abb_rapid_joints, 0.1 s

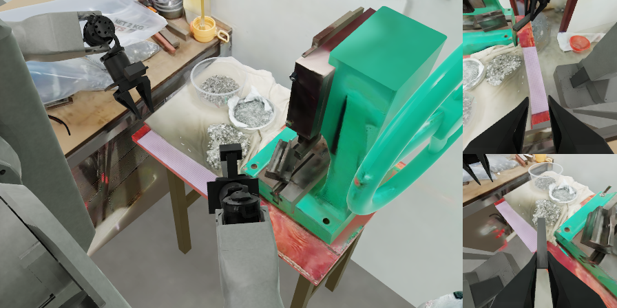R joints -4 -55 42 120 -40 -33 3, 435 -103 100, 47 60 -65, 77 -63 -2, 17. L joints 9 51 -28 -101 10 7 72, 445 182 106, -11 -76 -65, -99 14 1, 33. Camera -7 -512 1004, 45 41 -80, 69 -73 1
T_ROB_R: MoveAbsJ [-4.2,-54.8,41.7,119.7,-40.1,-32.5,3.4], vmax, fine, tool0;
T_ROB_R: g_MoveTo 17.0;
T_ROB_L: MoveAbsJ [8.9,50.9,-28.5,-100.9,10.2,7.1,71.7], vmax, fine, tool0;
T_ROB_L: g_MoveTo 33.2;

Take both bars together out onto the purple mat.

T_ROB_R: MoveAbsJ [-10.3,-53.9,46.7,115.6,-34.1,-29.9,13.8], vmax, fine, tool0;
T_ROB_R: g_MoveTo 0.0;
T_ROB_L: g_MoveTo 34.3;
